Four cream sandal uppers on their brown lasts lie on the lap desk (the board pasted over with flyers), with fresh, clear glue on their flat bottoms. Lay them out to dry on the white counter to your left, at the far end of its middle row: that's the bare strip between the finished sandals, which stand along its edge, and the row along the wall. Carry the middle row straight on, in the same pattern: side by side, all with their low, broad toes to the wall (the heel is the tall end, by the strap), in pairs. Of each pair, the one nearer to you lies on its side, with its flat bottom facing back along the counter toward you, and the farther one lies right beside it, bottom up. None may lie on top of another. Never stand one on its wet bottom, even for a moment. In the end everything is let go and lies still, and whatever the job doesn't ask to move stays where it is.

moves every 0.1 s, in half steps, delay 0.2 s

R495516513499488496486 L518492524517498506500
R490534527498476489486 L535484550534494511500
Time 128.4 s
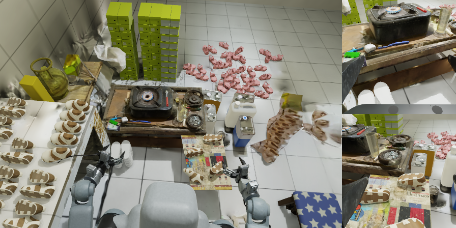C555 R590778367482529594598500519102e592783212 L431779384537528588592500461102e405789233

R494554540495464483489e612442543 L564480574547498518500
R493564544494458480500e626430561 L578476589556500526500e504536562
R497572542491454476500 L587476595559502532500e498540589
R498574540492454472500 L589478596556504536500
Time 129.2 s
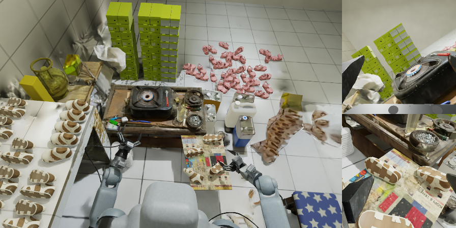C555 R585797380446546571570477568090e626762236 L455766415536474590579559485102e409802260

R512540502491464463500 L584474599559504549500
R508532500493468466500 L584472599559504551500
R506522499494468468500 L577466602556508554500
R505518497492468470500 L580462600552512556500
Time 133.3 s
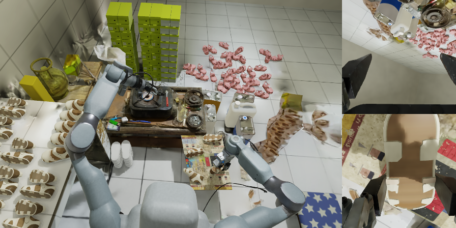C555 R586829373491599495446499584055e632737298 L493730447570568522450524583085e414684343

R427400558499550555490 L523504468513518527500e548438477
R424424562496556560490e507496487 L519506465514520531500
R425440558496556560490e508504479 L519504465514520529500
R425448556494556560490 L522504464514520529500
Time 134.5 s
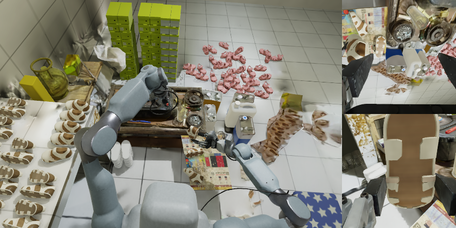C555 R539784407421528554559513580055e634746286 L507733428528592527489475596082e438660331

R400442539495550566490 L512506470511516527500
R402440541495552566490 L511514476509514524500e521488486
R402442541495550566490 L510520480508512520500e513496497
R411444537496546560490e352636564 L511528484503508513500
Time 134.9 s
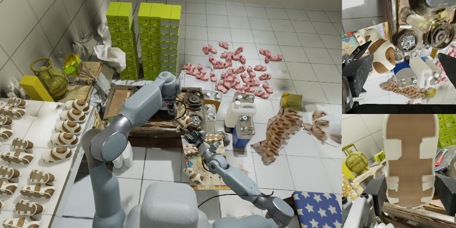C555 R523774418444497582573546551055e625765290 L511735422512594533508466594082e446655326

R421450537497542555490e330624555 L506534493502506511500
R445466532497532542490 L500532502501502506500
R458476526496524532490 L495530503e492514519
R482488517497514516490e427534509 L491520502e489512514
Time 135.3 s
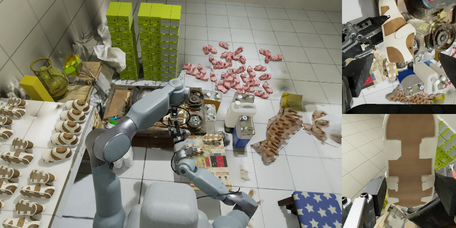C555 R506763425477483596561575528055e598789302 L514739420506593537517463591082e448655326

R487490505501504504490e464520497 L495512497
R504502503 L495506497
L494504499
R496494499 L492504498
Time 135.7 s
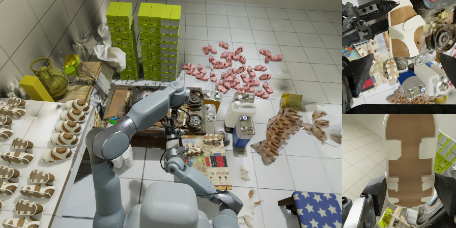C555 R503762428488483598555581521055e584796304 L514742421505593537518463591082e447657329

R496494499 L494502501
R496494499
R498496500
hold
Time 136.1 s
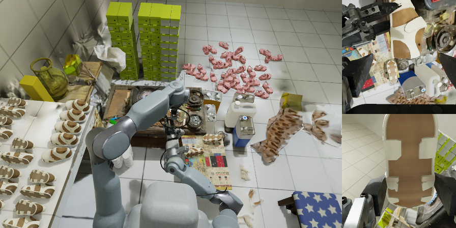C555 R502762428488483598555581521055e584796304 L513742420505593536517464592082e447657329

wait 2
L501524515500498498500
L502550529501498496500
L501562527
Re485516485 L500554520
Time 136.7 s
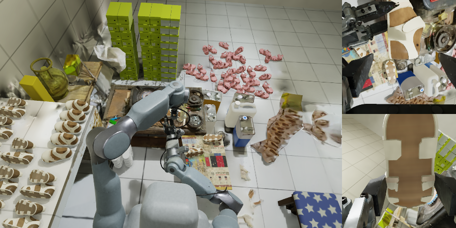C555 R502761428488482598555581521055e583796304 L514746423506593537516462591082e448658330

Re483518482 L501538515498498498486e488528530
R502504500 L502532511498498498486e487526526
L503518505498500498460
L502506502500500500460
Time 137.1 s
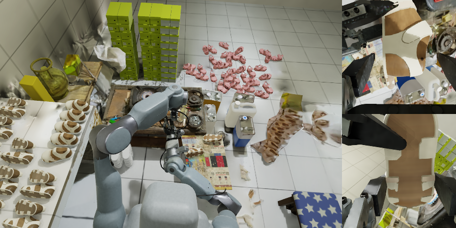C555 R502761428488482598555581522055e582797303 L514754426506593536515463592071e447663335

L500500502500500500460
Re492510488 L500502500500500500460
R500502500500500500526e490510488 L500502500500500500460
R500502498500500502526 L498504500500500500460
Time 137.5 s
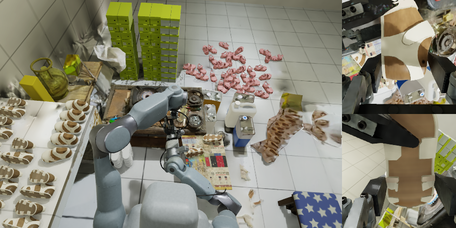C555 R502761428487482598555581522055e582798303 L514755427507593536515463592054e446664337

R504508470500500502523
R506514442498500500509
R513526419499494494500 L464484495499500506490e483494494
R517528408500488492500e550514404 L429470486497498514490e473482480
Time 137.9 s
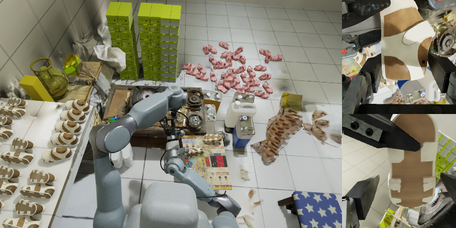C555 R503761425488482598555581522078e583799299 L514756427507593536515463592054e446664336

R530542433499472475500e602478411 L400452481498496518490
R536550463500456461500 L387448475498498522490
R557550489502454451500 L375448474497498524490
R550548494502452451500 L375448474497498524490
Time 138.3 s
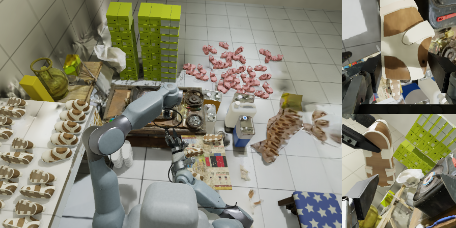C555 R506769410470485594560574531078e597796285 L499750423496594534518467593054e442660332

R551550500504452452500 L375450474495498524490
R556556505504452452500e563418503 L373450474495498524490
R556558505502452451500e541434517 L373452474495496524490
R560556508502454451500 L373452472496496522490
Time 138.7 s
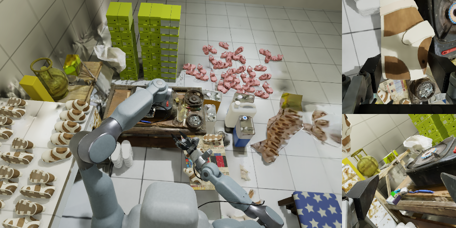C555 R514779407435499576565550557078e621776282 L473740418480593531522474594054e437653322

R559554510502456451500 L373454472494498521490e473484462
R559558510500456451500 L371454472493498523490
R558556508499454453500 L373458474492496521490
R555554509499454453500 L373460472490496520490
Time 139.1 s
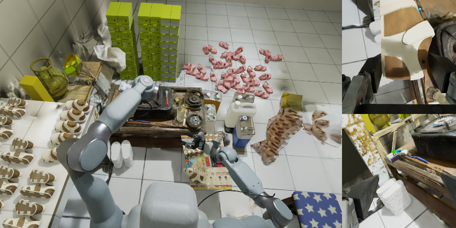C555 R525791406415528545552525582078e626762292 L444730412463589526525483595054e431649314

R553554509499454453500 L369464473490496518490
R553552509499454453500 L369468473490496518490e498488471
R551552508501454453500 L367474471489496516490e501488474
R552552507501452453500 L365476470489494514490
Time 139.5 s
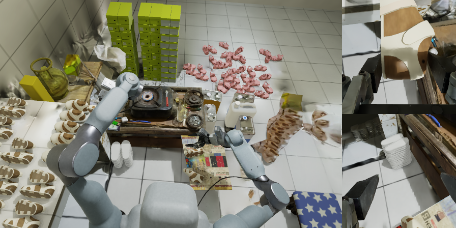C555 R534801406418554518528512595078e623754306 L422724407452585519525493597054e428648309

R548554504499452453500 L363482472488494510490
R548556504499454453500 L365488470486494507490e483502492
R536562501500460459500 L368492469487494505490e489502496
R527566497499464465500 L366492468489494506490
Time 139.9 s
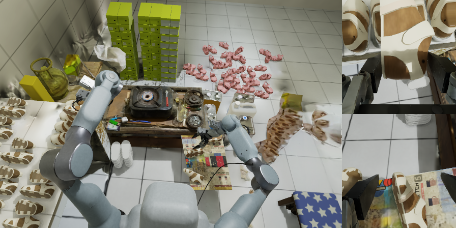C555 R544812406439579492495506600078e613745324 L395721401444582510523504597054e424648306

R510564492499478477500e460478535 L363498470489494504490
R496556491498490487500e478484520 L365502470487494503490
R502534492500496492500 L365510470485494503490e465524521
R497512495 L367516471485494501490e464528525
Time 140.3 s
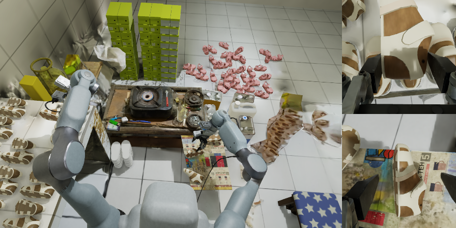C555 R547824405459590482475508596078e603741334 L368721395441581500520514597054e418650307

L375522472487494502490
Re496480507 L386528477489494502490
Re496474507 L419536487494496501490
R504502499 L442542492
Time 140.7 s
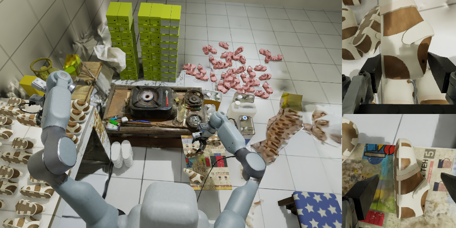C555 R547827404461590481474508596078e602739334 L343725390440580490517524596054e411655311

R496502499 L472524496
R494502499 L489508496
hold
hold
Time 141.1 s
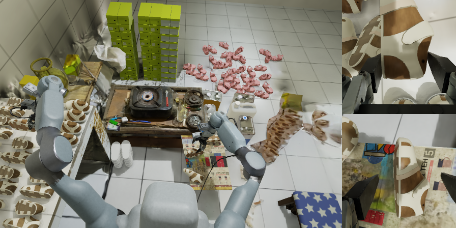C555 R547827404462591481474509596078e602737335 L333731388441580488515526595054e406660314

hold
hold
hold
hold
